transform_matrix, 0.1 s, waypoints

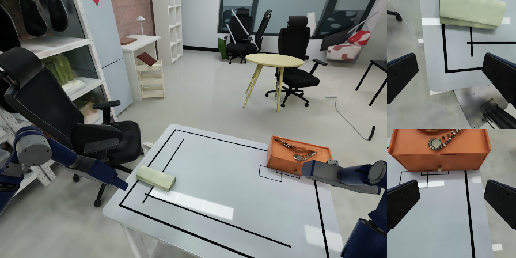R 518 -437 136, 58 -23 -78, -38 -92 -1, 86. L 518 276 101, 25 -34 -91, -40 -89 22, 86. Base. Camera 113 -3 654, 80 0 -61, 0 -100 0
right matrix: 0.719 -0.382 0.580 0.518 -0.301 -0.924 -0.235 -0.437 0.626 -0.006 -0.780 0.136; gripper: 0.086
left matrix: 0.881 -0.402 0.249 0.518 -0.310 -0.889 -0.336 0.276 0.356 0.219 -0.908 0.101; gripper: 0.086
base: 0.000 0.000 0.000

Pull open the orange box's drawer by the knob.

right matrix: 0.719 -0.383 0.580 0.518 -0.303 -0.924 -0.235 -0.436 0.626 -0.007 -0.780 0.136
left matrix: 0.882 -0.402 0.248 0.518 -0.310 -0.889 -0.336 0.276 0.356 0.219 -0.908 0.101
base: 0.020 0.002 0.002
